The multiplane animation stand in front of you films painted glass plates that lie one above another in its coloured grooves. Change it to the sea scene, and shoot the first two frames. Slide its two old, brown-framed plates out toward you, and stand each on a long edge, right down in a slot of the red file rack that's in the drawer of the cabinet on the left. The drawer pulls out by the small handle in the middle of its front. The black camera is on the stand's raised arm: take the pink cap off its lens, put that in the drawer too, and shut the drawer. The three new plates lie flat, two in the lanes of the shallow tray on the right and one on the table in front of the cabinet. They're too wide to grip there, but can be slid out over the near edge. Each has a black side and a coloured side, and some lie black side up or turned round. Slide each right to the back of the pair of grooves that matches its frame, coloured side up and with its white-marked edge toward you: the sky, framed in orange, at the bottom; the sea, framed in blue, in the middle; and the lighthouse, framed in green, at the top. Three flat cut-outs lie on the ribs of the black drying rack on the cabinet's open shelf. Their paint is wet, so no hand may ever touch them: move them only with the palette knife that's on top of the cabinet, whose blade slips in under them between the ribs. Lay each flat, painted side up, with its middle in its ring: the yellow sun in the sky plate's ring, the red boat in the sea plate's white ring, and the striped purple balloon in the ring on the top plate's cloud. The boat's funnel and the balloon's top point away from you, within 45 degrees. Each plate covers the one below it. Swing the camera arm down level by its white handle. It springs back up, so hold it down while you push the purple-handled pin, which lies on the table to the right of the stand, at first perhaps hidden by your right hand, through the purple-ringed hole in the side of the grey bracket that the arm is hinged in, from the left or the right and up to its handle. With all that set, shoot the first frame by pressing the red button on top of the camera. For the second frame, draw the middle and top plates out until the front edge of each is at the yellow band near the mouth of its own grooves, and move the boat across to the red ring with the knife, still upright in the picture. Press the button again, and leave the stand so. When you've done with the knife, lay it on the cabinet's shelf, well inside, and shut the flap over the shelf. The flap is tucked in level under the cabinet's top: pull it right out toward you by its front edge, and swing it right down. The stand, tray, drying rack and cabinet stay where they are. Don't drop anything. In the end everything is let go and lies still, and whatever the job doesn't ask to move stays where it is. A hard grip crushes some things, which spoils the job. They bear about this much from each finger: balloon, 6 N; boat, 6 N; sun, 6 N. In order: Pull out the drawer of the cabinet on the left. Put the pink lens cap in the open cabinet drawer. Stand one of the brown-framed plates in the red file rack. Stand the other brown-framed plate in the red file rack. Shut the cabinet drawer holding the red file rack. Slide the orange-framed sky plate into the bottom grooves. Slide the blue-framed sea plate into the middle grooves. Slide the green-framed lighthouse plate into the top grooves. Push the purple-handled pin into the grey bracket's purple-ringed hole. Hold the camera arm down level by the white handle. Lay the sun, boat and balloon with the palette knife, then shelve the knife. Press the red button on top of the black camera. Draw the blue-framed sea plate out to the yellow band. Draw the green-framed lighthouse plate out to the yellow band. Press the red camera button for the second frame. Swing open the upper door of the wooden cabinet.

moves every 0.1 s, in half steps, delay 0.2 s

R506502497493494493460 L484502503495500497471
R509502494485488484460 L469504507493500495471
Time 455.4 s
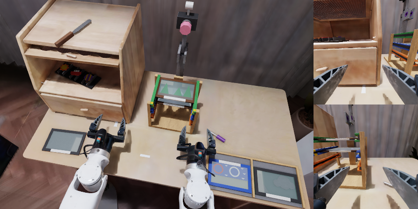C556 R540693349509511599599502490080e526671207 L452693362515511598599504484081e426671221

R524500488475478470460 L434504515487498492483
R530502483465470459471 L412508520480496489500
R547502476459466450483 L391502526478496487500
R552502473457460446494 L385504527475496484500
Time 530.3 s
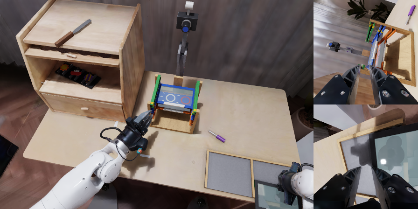C556 R620711301513594532464534413026e583641205 L487674356561500580527594480019e395664246

R483494432542496473500 L376450486474500468500
R485494423551496467500 L376452484476500467500
R483500418550500470500 L380456485477500469500
R483502420548504472500 L387460488477500471500
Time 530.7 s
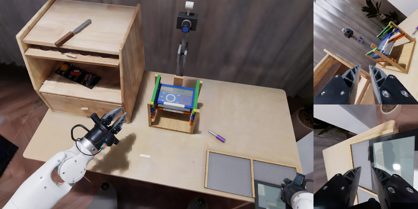C556 R618707293529574561478567429026e568644187 L462664353561499579550578463019e381654235

R484504428549508476500 L407466491482500477500e471454460
R484514426547514480500 L424474492485500482500e482466464
R486518427550518484500e396528497 L448482492490500487500
R486520427552520485500e411538516 L465488496493500493500
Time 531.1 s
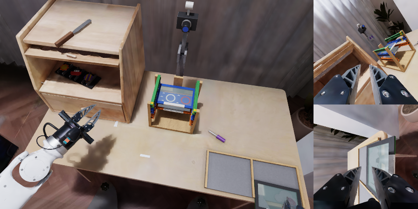C556 R615706277546534582493593465026e542647173 L441657351561499579564560452019e373644228

R492534449545520489500 L485498496
R495550466537518492500 L497500496
R496546490526510496500 L503504495
R498544502514506498500 L502502498
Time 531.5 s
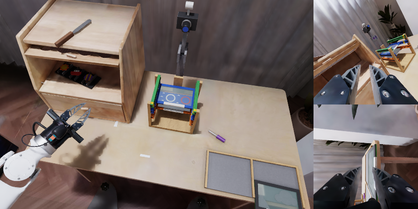C556 R614710268557505582500600494026e531653176 L437656351561500579565557450019e372642226

R503522508506502499500
R501510506
hold
hold
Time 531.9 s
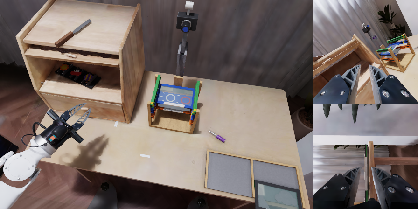C556 R614716268559500581500600500026e531659183 L438656350561500579565557450019e371641225

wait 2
R501498520500504500500
R500498536500508500500
R501496544
R505498542
R506498523500500498474
